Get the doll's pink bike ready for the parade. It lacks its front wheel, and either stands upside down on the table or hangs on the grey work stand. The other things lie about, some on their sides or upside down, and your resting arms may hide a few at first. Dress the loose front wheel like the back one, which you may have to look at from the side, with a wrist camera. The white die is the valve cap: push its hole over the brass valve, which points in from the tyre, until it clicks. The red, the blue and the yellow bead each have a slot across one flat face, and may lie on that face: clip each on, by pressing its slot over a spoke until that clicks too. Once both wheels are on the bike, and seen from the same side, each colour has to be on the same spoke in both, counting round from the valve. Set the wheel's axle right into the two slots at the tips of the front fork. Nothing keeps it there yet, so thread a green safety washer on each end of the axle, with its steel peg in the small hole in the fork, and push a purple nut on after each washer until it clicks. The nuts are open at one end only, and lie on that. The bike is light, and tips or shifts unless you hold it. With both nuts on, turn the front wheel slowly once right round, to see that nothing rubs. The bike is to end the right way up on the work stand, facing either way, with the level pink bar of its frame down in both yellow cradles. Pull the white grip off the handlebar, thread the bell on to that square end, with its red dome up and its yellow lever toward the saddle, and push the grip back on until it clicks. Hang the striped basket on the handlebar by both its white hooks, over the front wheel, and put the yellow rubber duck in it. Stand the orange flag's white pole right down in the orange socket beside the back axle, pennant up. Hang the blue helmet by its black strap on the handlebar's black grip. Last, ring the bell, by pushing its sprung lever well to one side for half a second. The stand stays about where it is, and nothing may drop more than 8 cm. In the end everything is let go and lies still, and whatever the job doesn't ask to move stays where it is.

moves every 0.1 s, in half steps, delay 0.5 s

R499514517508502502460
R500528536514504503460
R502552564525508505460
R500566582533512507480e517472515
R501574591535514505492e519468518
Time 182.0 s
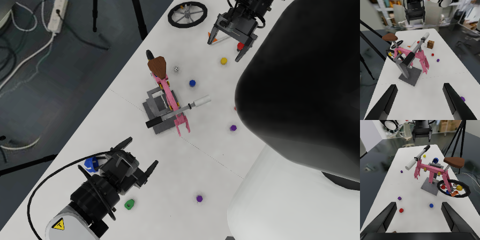C580 R535658322455558432420508560086e618630331 L479659252561538569576498435086e490634166

R506578592538512503500
R505578590538512503500
R501576588535512505500
R500576589536512507500
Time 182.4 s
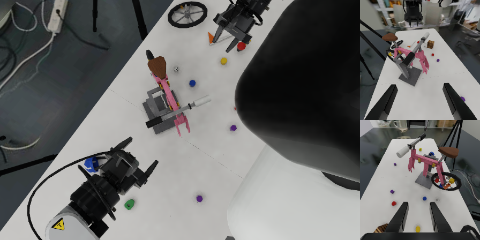C580 R534666332450565443423496563037e618629331 L479659252561538569576498435086e490634166

R500574589536512507500e484518491
R500574589536512507500
R501576591538512506500
R498568580533512507500
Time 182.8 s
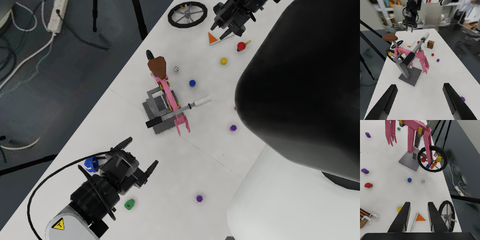C580 R535683354442576470430472565033e619628332 L479659252561538569576498435086e490634166

R497560572528510505500
R498544554521508506500
R497528538515506504500
R498512518507504503500
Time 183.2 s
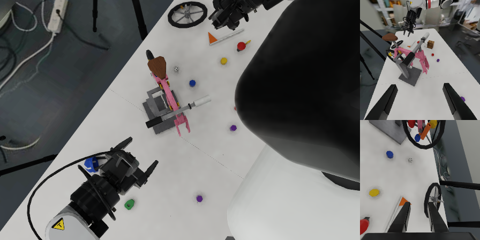C580 R535697371437577494436452561033e616632330 L479659252561538569576498435086e490634166

R498502504
hold
hold
hold
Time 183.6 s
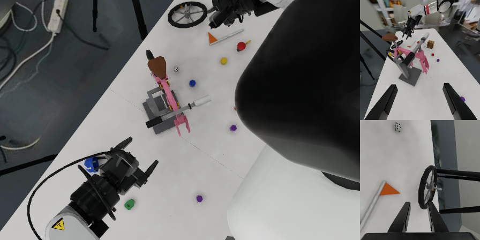C580 R535708385434574513442439554033e609636329 L479659252561538569576498435086e490634166

hold
R488512503501506494500
R474524505502512492500
R463530503502506496500
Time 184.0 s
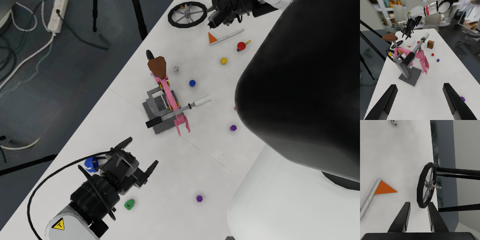C580 R535709386434573515443437553033e606637329 L479659252561538569576498435086e490634166

R467534505
R471530507
R473522506
R484512501
R493502500
hold
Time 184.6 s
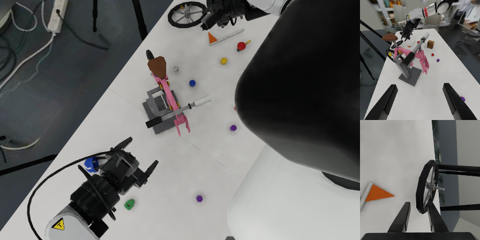C580 R530714387437575519444439555033e602638329 L479659252561538569576498435086e490634166

hold
R498500501500500500468
R498500501500500500468
R500500500500500500482
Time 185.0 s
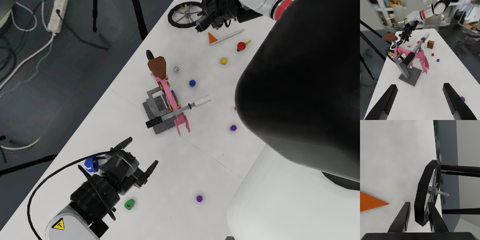C580 R526718388437575519444439556033e595639330 L479659252561538569576498435086e490634166

R500500500500500500486
R500500500500500500486
R500500500500500500486
hold
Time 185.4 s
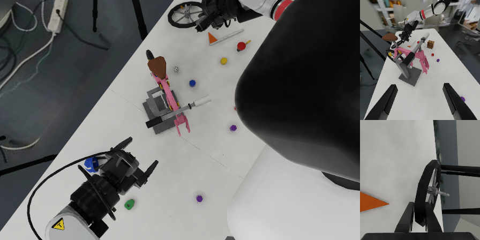C580 R526718388437575519444439556017e595639330 L479659252561538569576498435086e490634166

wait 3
R500480500 L492476510503506493460
R500460500 L486454519508514487460
R504438492506496501490 L486418529517526472460
R506426479508494504490 L491394533522534457478
R508418451517490511490 L527410511525528444491
R509416431523488516490 L567438489525522433500
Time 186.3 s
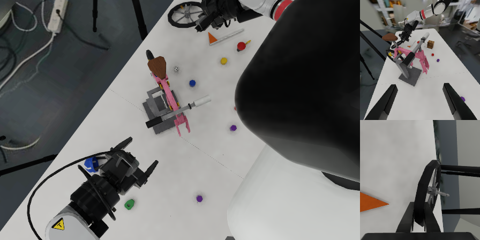C580 R526716388437575519444439557016e597639330 L479658253563536569575496434073e486630168

R513418419525486519490 L600488467517510436500
R513416415526484521490 L609514454509498446500
R511416413527484523490 L609536447504494456500e556538441
R511418413527486523490 L595540451502492467500e551526451
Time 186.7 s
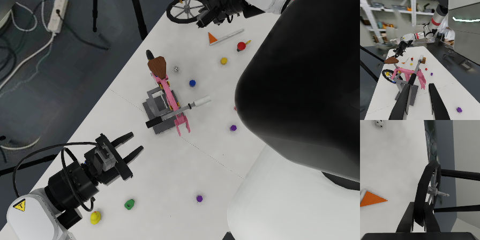C580 R526701383433571521445433550016e610637326 L479638258582502558558491419032e473620172

R512420410527486523490 L569534463498494479500
R511422408528484524490 L548524475500496486500
R511430401527484525490 L521512488501498494500
R511434398527484523490 L508504494
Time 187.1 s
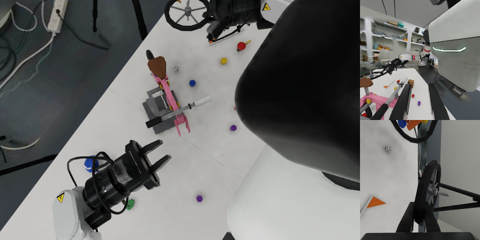C580 R527683365420555525452417529016e627635315 L501638250576464554550479416032e476620167

R513442393527482523490
R512444388528480527490e472558285
R512440367537470530490e447600184
R514430349546470539490e433612126 Le489490502
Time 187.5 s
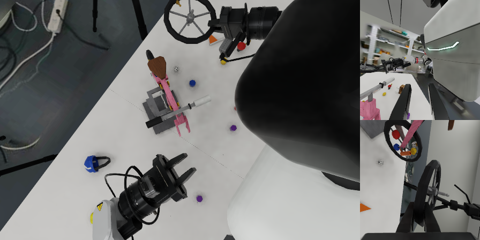C580 R528668349410536525465407508016e638629306 L510643245571457556550474417032e482623162

R516430319553464544490e416600109 Le488490503
R518432290558460548490e400586107
R514450322546464537490e403578144 Le498498501
R510474378526476521490e405570186 Le498498501
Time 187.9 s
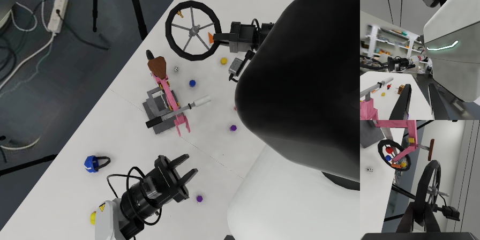C580 R529659333404520522477403490016e645616312 L511643244570457556550474417032e482623161

R509486405522482519490e393560196
R505492446516490513490e398558222 Le496496501
R502500477503496505490e406552231 Le496496501
Re414550235 Le498498501
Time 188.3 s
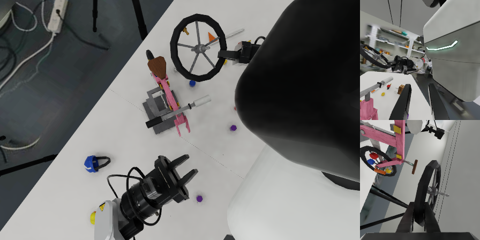C580 R531649314401496511500406465016e648618300 L511643244571457556550474417032e481622162

Re415548237
Re415548237
Re415548237
Re415548237
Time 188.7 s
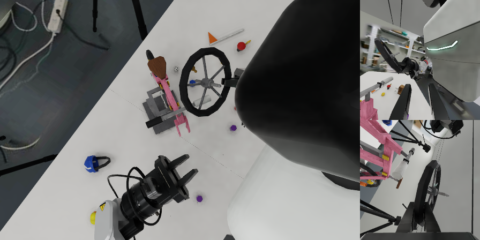C580 R533647297401485499514413454016e648620294 L511643244570456556550474417032e481622162

Re415548237
Re415548237
R502498484505496504490 L495500518495502496500
R502496467511494509490 L492500534490504492500
R505498446516490513490 L492500539492504491500
R506498433518488517490 L495500535493504493500
R505498443513490513490 L496500519495502496500
R503498462510492508490 L497500507
R502500482505496504490e494504521
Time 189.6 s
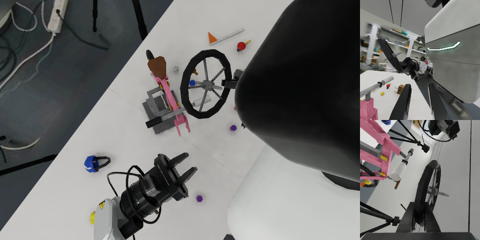C580 R533646294402481496519416450016e647621295 L510643248570457557548469418032e480623164

R501502494e496500515
hold
hold
hold
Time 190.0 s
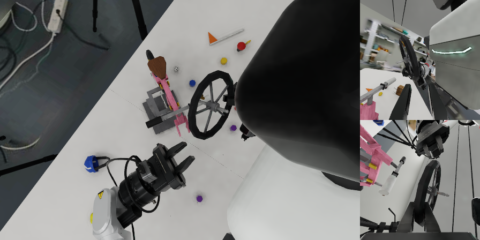C580 R534645284404473488529423443016e645623297 L509643252570456557546465418032e479624167

L509494506500500500495
L515490512500500500495
L523486516
L527484518
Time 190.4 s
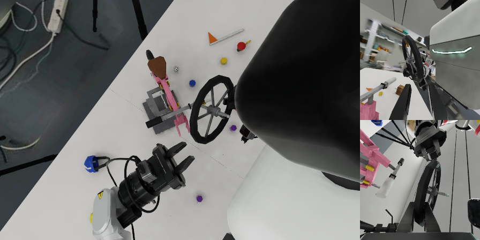C580 R534645282405472487531424442016e645624299 L509643252569457557546465418032e479624167

L529484519
L529484519
L526486517
L522486514
L513492508
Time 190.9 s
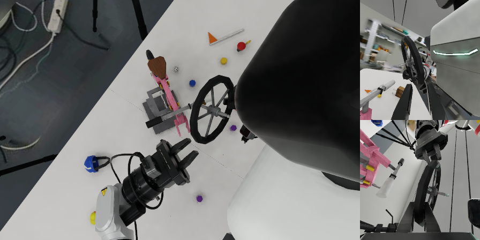C580 R534645282405472487530424442016e645624299 L513640256569457557546465418028e479624167

L504498502
hold
hold
hold
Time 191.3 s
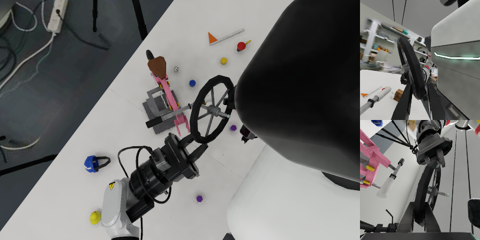C580 R534645282405472487530424442016e645624300 L518638259569457558546465418028e479625168

L502500499500502500472
L502500499500502500472
L500500500500500500485
L500500500500500500485
L500500500500500500485
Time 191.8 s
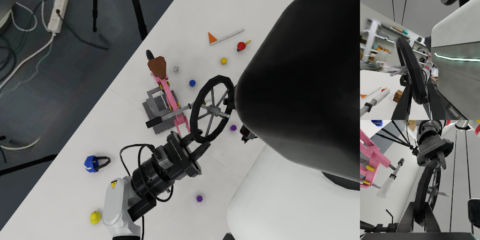C580 R534645282405472487530424442016e645624300 L519637260569457558546465418028e479625168

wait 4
R500498500500500500514
R500498500500500500511
R500500500500500500508
hold
hold
hold
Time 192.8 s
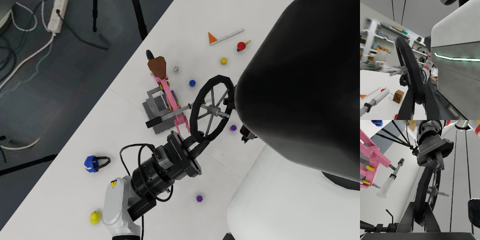C580 R534645282405472487530424442017e645624300 L519637260570457557545465418016e479625168

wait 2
R516506502
R532510505
R554514509
R568516515e513462542
R577496535e516440564
R579472550
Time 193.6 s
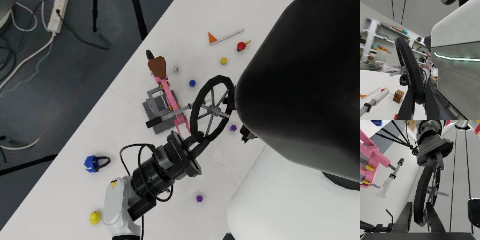C580 R535645282405471487531424443026e645622300 L519637260570457557545465418016e479625168

R574464554 L518516495496496501490
R567466549 L534534489490494499490
R547474538e496444548 L560562479480490499490
R531482525e491462544 L575580476476486499490
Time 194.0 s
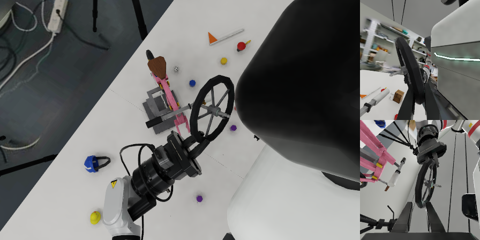C580 R546647285405471487531425442026e648616304 L519637260570457557545465418016e479625168

R514492510 L581592474472484497490
R505500504 L576596480470482498490
L563604494466480499490
L549612505463478498490
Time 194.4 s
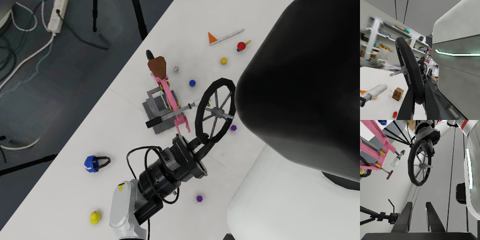C580 R560640295405472487531425442026e651602313 L524642258568460562548461422016e482626165

L526616524464478500490
Re493498514 L507618536466478499490e553542518
Re491498518 L488604544468480500490e541540528
L479592548471480500490
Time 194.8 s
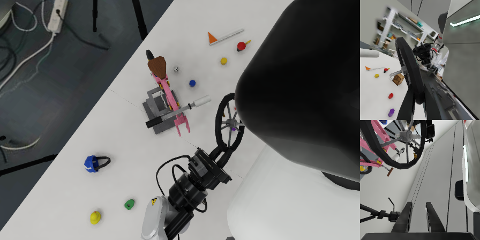C580 R563639297405472486531424442026e650598318 L538662255558475577557446439016e492630158

L478564539481486501490
L483540528488492501490
L490520514494496502490
L499506506
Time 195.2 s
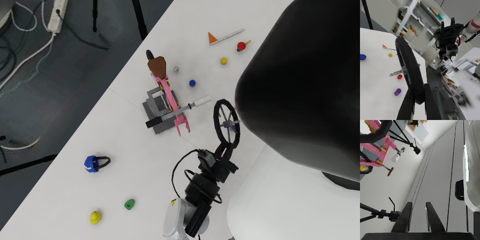C580 R563639297405472487530424442026e649598319 L542686260545497589565432465016e502637160

L501500502
hold
hold
hold
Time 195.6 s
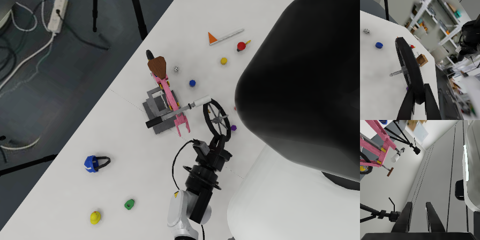C580 R563639297405472487531424442026e649598320 L538699267536510593567429481016e505641165

R484520508505496489507
R469540518510492479507
R446566531515488466500
R433586540518484454500
R426590545521486452500
R425590546522490454500
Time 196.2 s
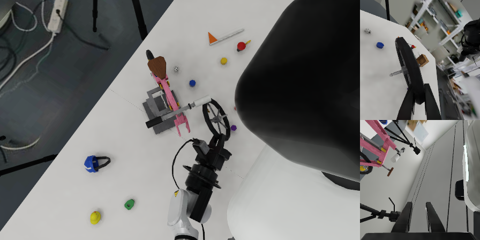C580 R562641298404475485528424442028e647597322 L538699267536510593567429481016e505642165

R423592547524494453500
R423590547524496453500
R422588545525500454500
R420588546526504456500
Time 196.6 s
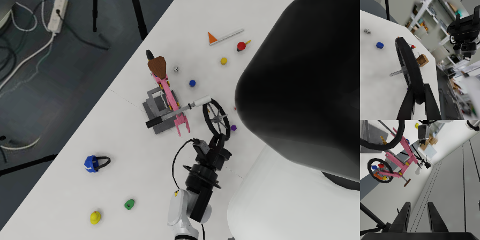C580 R552656304403504476513425436032e643597329 L539699267536509593567429481016e505642165

R419588545527508458500
R419590545530510458500
R419588545532514462500
R417588546534518461500
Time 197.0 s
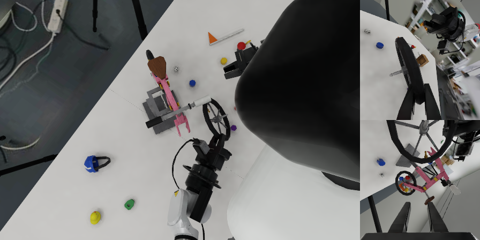C580 R535680316415548478486439422032e633606336 L539699267536509593568429481016e505642165

R423584540532520464500
R425576536532518472500
R447558526524514479500
R462536516514510486500
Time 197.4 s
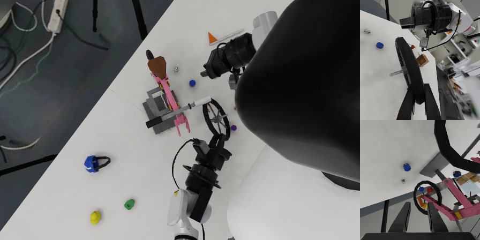C580 R522697325432573495466462414032e621623335 L539699267536509593568429481016e505642165

R481518508507506493500
R491504501
hold
hold
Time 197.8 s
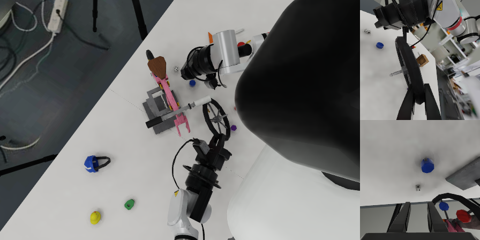C580 R507716334454586523448496415032e598641326 L539699267536509593568429481016e505642165

hold
R493506504491498487500
R487510509483496475500
R473512518484494472500
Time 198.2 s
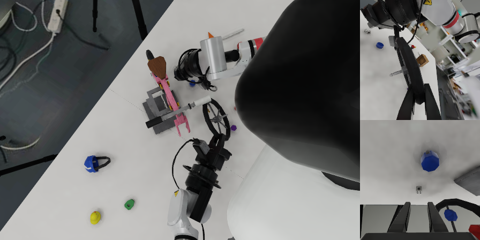C580 R505718335458586527446500416032e588643325 L539699267536509593568429481016e505642165

R475522519483494471500
R478530510489498483500
R483532507
R493534500
R493528500
R494516499
